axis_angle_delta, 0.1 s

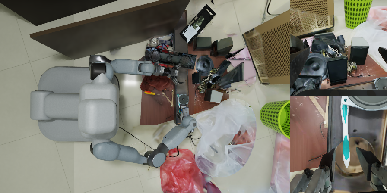R 546 -55 133, -3 17 -98, 99 15 0, 35. L 544 221 373, 95 -14 -27, -14 -99 0, 101. Camera 203 107 2017, 3 -2 -100, 100 1 3

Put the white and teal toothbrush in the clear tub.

right position: -0.1 0.2 -1.2; rotation: -0.52 0.54 -0.66 0.1; gripper: 3.4
